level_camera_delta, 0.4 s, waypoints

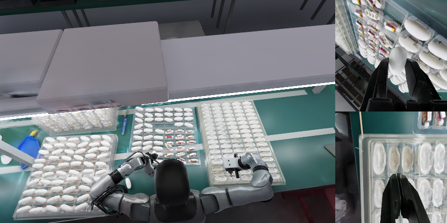R 293 947 277, -43 90 -2, -3 0 100, 0. L -96 950 353, 41 77 48, -79 57 -24, 22. Camera 1079, -2 82 57, 100 3 0

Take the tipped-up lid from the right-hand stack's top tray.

R500500500500500500500 L497501501500499501494
